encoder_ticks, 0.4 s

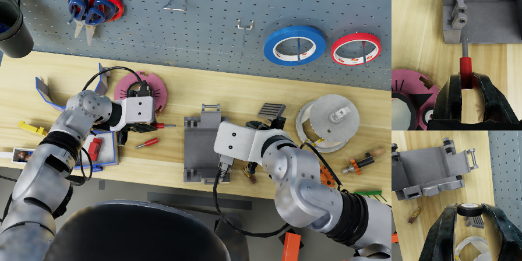R joints -47 -57 44 -48 4 75 37, 257 -90 197, 42 36 -84, 91 -12 40, 23. L joints -42 31 -27 51 2 -11 -63, 280 99 63, 7 -65 -75, -99 -12 1, 11. Camera 105 -19 811, 23 3 -97, 14 -99 0
1508,1397,2550,1503,2098,2904,2473,23,1571,2398,1737,2631,2072,1928,1333,11

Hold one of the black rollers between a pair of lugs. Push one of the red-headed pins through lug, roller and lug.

1407,1637,2833,1785,1968,2754,2361,0,1556,2377,1731,2647,2076,1928,1348,0
